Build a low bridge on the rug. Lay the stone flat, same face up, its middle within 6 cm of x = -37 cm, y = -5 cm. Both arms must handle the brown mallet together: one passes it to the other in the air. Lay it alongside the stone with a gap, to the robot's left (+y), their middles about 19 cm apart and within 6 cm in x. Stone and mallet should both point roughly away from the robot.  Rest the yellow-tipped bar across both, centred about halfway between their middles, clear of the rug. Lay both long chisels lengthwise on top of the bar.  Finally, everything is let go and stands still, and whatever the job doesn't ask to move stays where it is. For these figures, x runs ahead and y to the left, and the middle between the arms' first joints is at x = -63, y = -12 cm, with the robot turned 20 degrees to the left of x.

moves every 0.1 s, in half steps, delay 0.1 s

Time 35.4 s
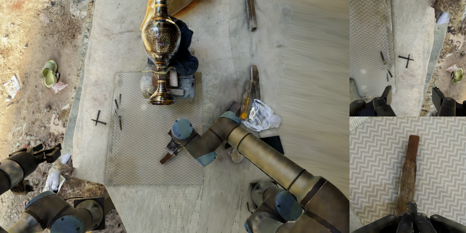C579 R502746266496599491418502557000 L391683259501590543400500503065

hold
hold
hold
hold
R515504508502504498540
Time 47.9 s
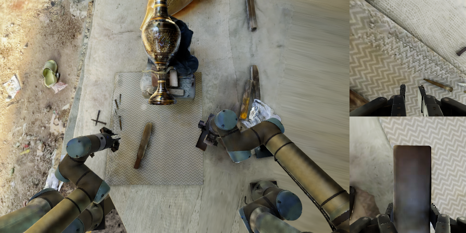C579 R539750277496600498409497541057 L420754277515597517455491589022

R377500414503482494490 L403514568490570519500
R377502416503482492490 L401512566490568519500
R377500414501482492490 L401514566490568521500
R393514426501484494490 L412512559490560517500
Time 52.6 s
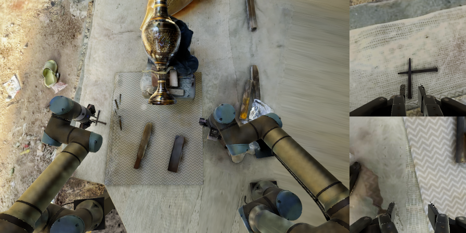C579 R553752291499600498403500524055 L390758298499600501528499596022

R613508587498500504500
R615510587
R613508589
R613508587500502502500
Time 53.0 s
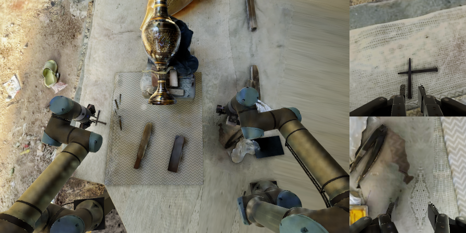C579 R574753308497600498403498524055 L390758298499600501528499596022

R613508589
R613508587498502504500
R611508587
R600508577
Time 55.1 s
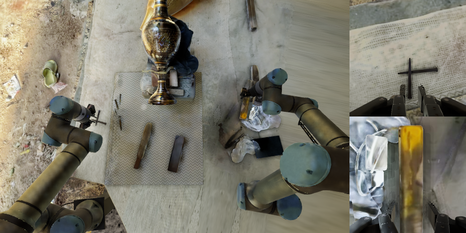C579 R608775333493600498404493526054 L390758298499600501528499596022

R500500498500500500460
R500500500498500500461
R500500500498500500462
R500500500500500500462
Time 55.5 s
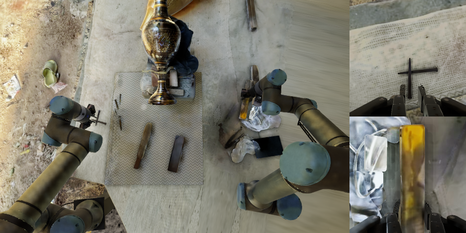C579 R608775333492600498404493526038 L390758298499600501528499596022

hold
hold
hold
hold
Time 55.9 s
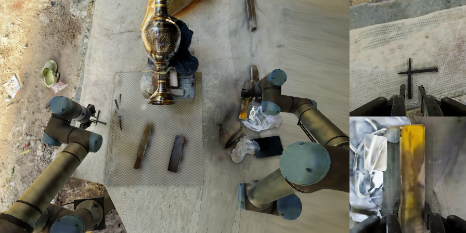C579 R608775333492600498404493526038 L390758298499600501528499596022

R500480498
R500460500
R500422502
R498400502
R479388476502492500490
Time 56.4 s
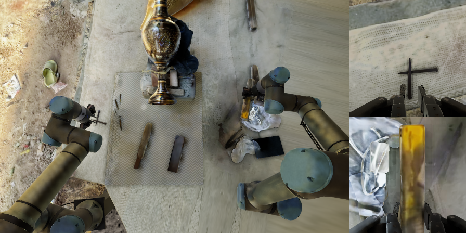C579 R608764332492600498404493526038 L390758298499600501528499596022

R458392453502482500490
R430430418502470500490
R416466403502464498490
R408492390502460498490
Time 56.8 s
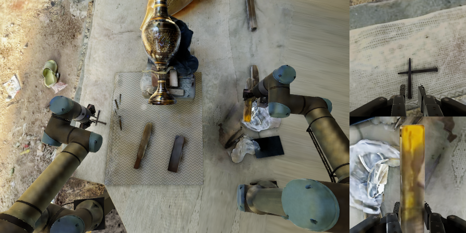C579 R597750320493600497401493511038 L390758298499600501528499596022

R409492392502460498490
R408494390502460500490
R406494390502460500490
R408494390502460500490
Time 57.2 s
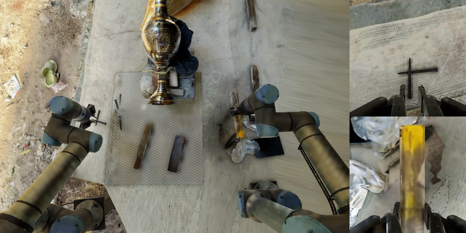C579 R580749299495600497401494485038 L390758298499600501528499596022

R408494390502462498490
R408494390502462498490
R408494390502460498490
R408494390502460498490
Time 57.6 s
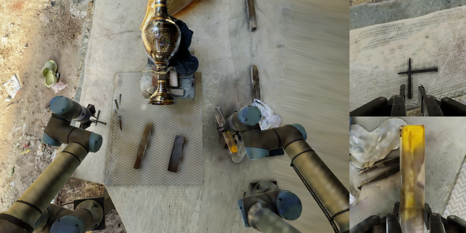C579 R563748279497600496408495461038 L390758298499600501528499596022

R408496388502460498490
R401496395502460500490
R396496404502458500490
R380494426502456500490
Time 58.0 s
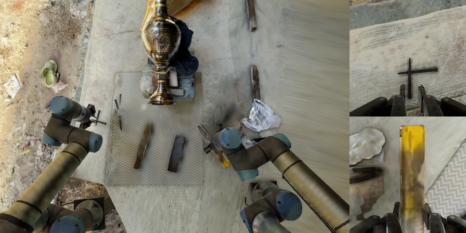C579 R545748259498600497422497438038 L390758298499600501528499596022

R370494443502456498490
R362494472502456498490
R358496491502458498490
R356496511502458500490
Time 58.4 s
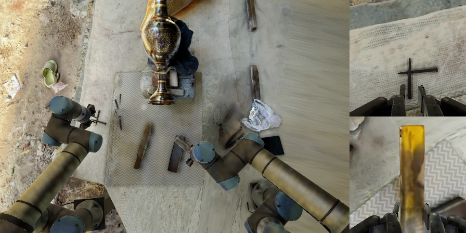C579 R520746252500600498442498419038 L390758298499600501528499596022

R357496519502460498490
R360496523502460498490
R360496523502462498490
R379512518500468500490
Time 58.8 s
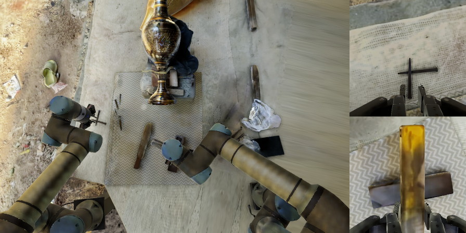C579 R494746255502600499465500406038 L390758298499600501528499596022

R399526518500472500490
R445540509500484500490
R472542505500492500490
R496528500
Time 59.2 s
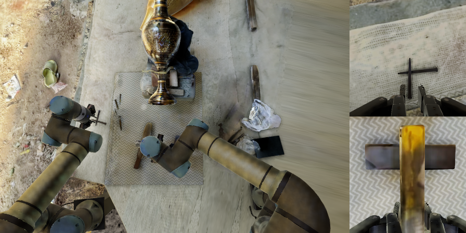C579 R481752258502600499476500403038 L390758298499600501528499596022

R498514500
hold
hold
R498516498 L504520500
R498534498 L508538497500500502500
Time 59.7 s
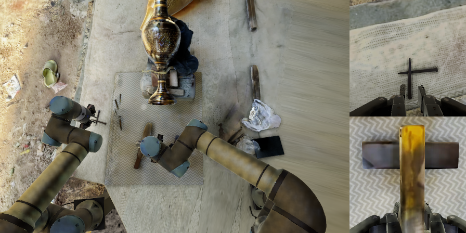C579 R481754258502600499476500403038 L390760298499600501529499596022

R498538498 L509564493502498504500
R500532498 L507574493
R500524498 L503568496
R500522498 L500552498
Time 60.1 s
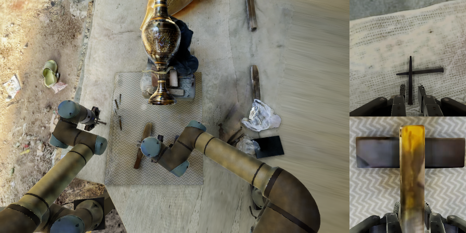C579 R481760257502600499476500403038 L392771297498600502528498596022

R500512500 L498536500
R500506500 L498530498
R500500500502502500517 L498518498
R500500500502502500517 L498508498
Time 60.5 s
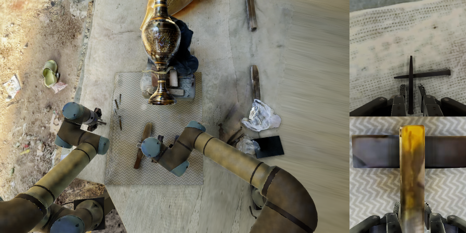C579 R481761257502600499476500403038 L392776297498600502528498596022

R500500500500500500517 L500504500500500502478
R500500500500500500512 L500504500500500502478
L500504498500500500480
L498502498498500500492
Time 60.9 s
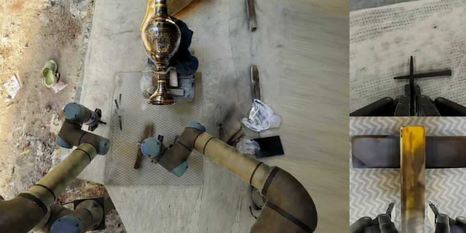C579 R481761257502600500476500403055 L392776298498600503528498596008

L498502498498500500492
L498502498498500502492
hold
hold
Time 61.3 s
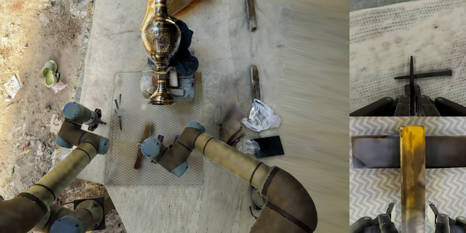C579 R481761257502600500476500403055 L392776298497600502528499596008

R500478500 L500482498
R500458500 L500460498
R508420501 L502420502
R518402500 L504396503
R566406498500506500532 L535384490
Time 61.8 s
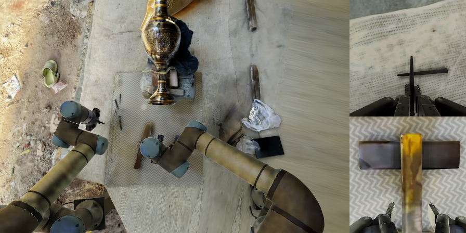C579 R482750257502600500476500403055 L391764297497600501528500596008

R606430495500512500532 L566390476502500498492
R640454493500516500532 L606424459
R642466491500516500519 L623454451500498498492
R644472491500516500506 L636480443
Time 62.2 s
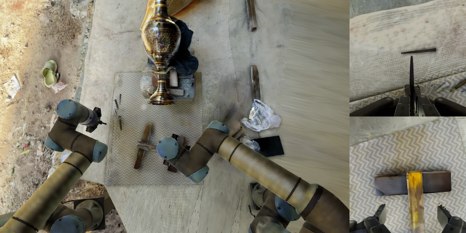C579 R504740256503600499468500405087 L408750291498600502528499596008

R644472493500516500500 L636482443500498498492
R644472493500516500500 L636484443500498496492
R646472493500516500500 L636482441
R630476493500514500500 L636482441
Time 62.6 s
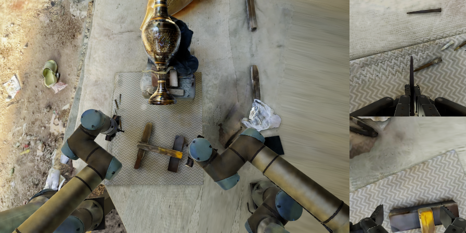C579 R531734254502600499458500409087 L433747280500600500526500597008

R614480492500512500500 L637480445500498498492
R582486494500510500500 L637480445
R560488497500508500500 L636482443500498496492
R528494499 L638484443
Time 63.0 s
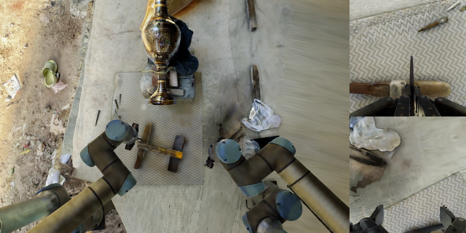C579 R548731253502600499452500412087 L461743268501600500525500597008

R512498499 L638484443500498498492
L636484443
L636484443500498498492
L619500452
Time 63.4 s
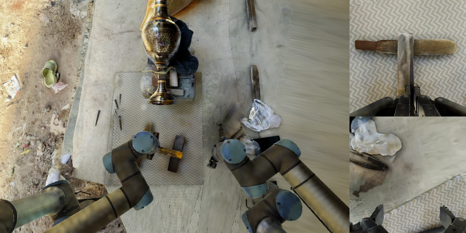C579 R549731253502600499451500413087 L483740259502600500524500597008

L600514458498498498492
L557532475
L529538489
L506528499
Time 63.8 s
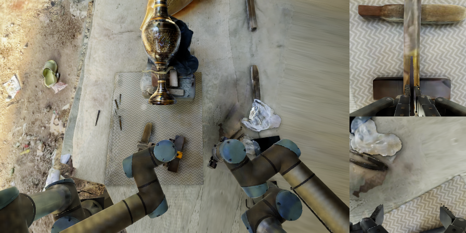C579 R549731253502600499451500413087 L496745253503600499523501597008

L502514500
hold
hold
L500518500
L500536500
